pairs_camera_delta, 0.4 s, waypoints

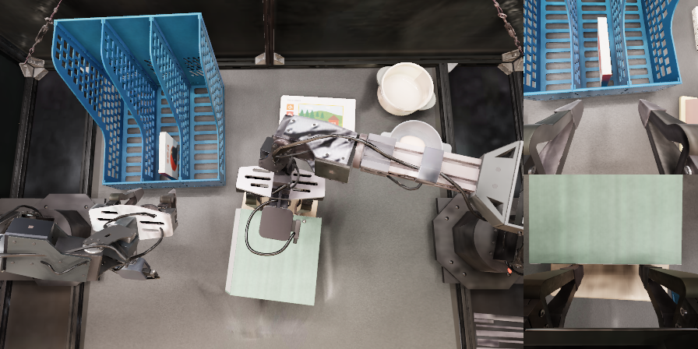R 32 65 654, -2 56 83, -99 -10 5, 62. L -209 39 668, 14 -34 93, 99 4 -14, 62. Camera 788, -3 -17 -99

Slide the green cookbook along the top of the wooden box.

R: position x=+0 y=-7 z=-21 rotation rx=+0.1 ry=-0.5 rz=+0.2 grip=+1 | L: position x=-5 y=+45 z=-2 rotation rx=+13.5 ry=+12.6 rz=-2.4 grip=+1
